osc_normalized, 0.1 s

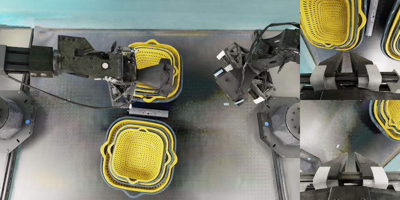R 93 -218 177, 1 15 -99, 78 62 10, 14. L 98 65 151, 24 -3 -97, -97 5 -25, 14. Camera -129 12 716, 29 -2 -96, 2 -100 3

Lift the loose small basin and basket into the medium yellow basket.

[0.000, 0.000, 0.000, 0.000, 0.000, 0.000, 0.53, -0.001, 0.092, 0.025, 0.000, 0.000, 0.000, 0.54]
